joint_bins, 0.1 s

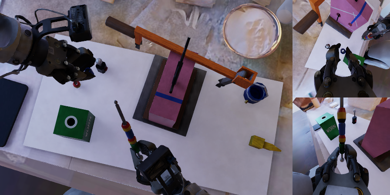R joints -19 -50 -38 -116 -20 25 -24, 249 61 72, 38 87 -31, 87 -45 -19, 16. L joints 52 -15 -44 -110 3 -30 -46, 362 212 160, 15 -67 -72, -81 -51 30, 15. Camera 222 25 864, 18 7 -98, 36 -93 0

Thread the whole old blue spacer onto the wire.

128 128 128 128 128 128 128 0 129 126 117 119 111 139 115 0
